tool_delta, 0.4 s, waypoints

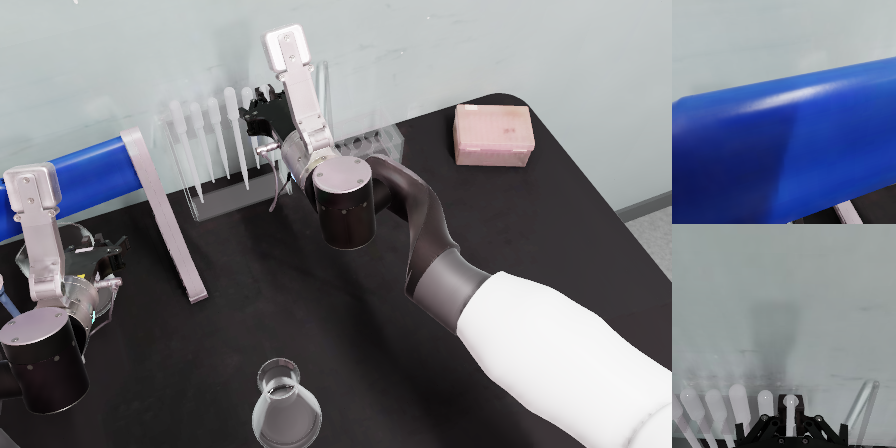R -91 587 603, -40 26 88, 91 0 41, 7. L -310 684 436, -17 52 84, 98 0 20, 7. Camera 796, 0 83 56, 100 0 0

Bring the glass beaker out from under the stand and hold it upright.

R506496468500500499493 L505500496500500500493
